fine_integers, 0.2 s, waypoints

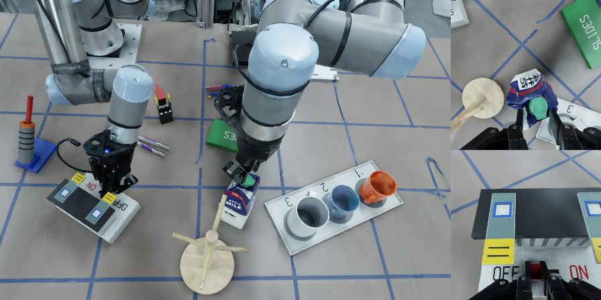R 597 -237 55, 49 -30 -82, -52 -85 0, 15. L 618 93 238, 1 0 -100, -69 72 0, 35. Camera 881 -1 772, -51 8 -86, 2 100 8
59733,-23660,5513,27459,-7691,8616,1517,61770,9265,23765,-11649,29108,24,3506

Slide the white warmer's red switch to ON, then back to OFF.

59777,-23558,5524,27445,-7662,8653,3436,61764,9258,23811,-11583,29131,-27,3528
